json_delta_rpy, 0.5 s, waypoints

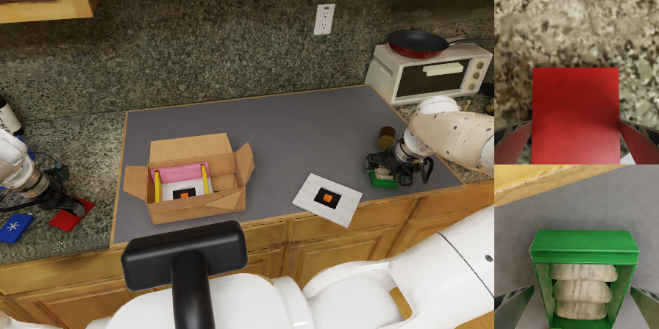R 440 -547 95, 42 -13 -90, 28 96 -1, 84. L 522 353 16, 21 -14 -97, -54 -84 0, 70. Camera -118 -31 735, 71 -14 -69, -19 -98 0

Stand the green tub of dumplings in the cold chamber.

{"right": {"position": {"x": 2.0, "y": -0.4, "z": -8.0}, "rotation": {"roll": 0.2, "pitch": -0.1, "yaw": -0.6}, "grip": 1.00}, "left": {"position": {"x": -0.8, "y": 0.1, "z": -0.2}, "rotation": {"roll": 0.0, "pitch": 0.1, "yaw": 0.0}, "grip": 0.34}}
